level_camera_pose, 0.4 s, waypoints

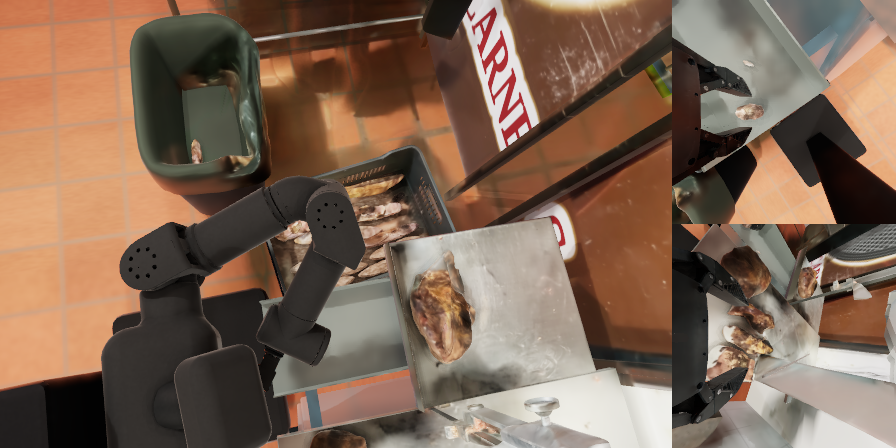R 160 1000 -480, 69 58 43, 53 -1 -85, 108. L -20 1215 20, 0 100 0, -91 0 41, 61. Camera 1148, 9 96 25, 100 -9 0
R540750130569558543553499415108 L495804255500600500409500541061

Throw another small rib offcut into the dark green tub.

L495806255499600500409499542062
